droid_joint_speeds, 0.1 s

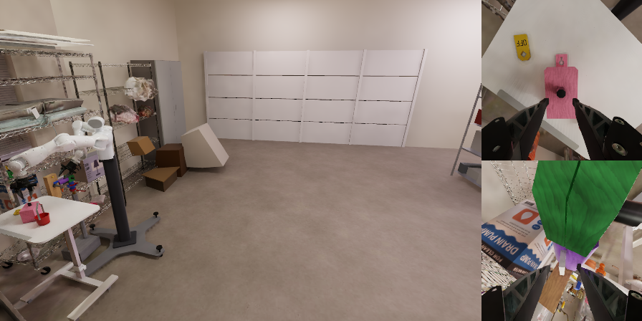R joints 15 -57 -59 -124 -105 -4 43, 406 -22 68, 65 44 -62, -76 45 -46, 49. L joints 154 43 -110 -48 -44 -18 -67, 468 522 143, 0 1 -100, -100 -2 0, 46. Camera -412 2536 1026, -32 -88 -35, -94 35 0

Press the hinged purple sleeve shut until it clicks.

[0.18, 0.03, 0.21, 0.26, 0.59, -0.14, -0.90, 0.15, 0.00, 0.00, 0.00, 0.00, 0.00, 0.00, 0.00, 0.47]
